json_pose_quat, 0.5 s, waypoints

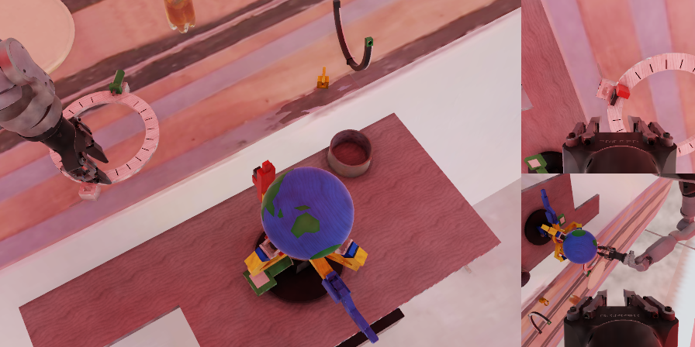R 403 -279 371, 13 94 -32, -38 34 86, 25. L 478 371 47, 9 -25 -96, 90 43 -2, 42. Camera 99 29 882, 45 8 -89, 18 -98 0
{"right": {"position": [0.403, -0.279, 0.371], "rotation": [0.166, -0.121, 0.802, 0.561], "gripper": 0.025}, "left": {"position": [0.478, 0.371, 0.047], "rotation": [0.106, 0.528, 0.839, -0.082], "gripper": 0.042}}

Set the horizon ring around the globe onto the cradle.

{"right": {"rotation": [0.167, -0.121, 0.802, 0.561]}, "left": {"position": [0.480, 0.365, 0.022], "rotation": [0.105, 0.528, 0.839, -0.082], "gripper": 0.043}}
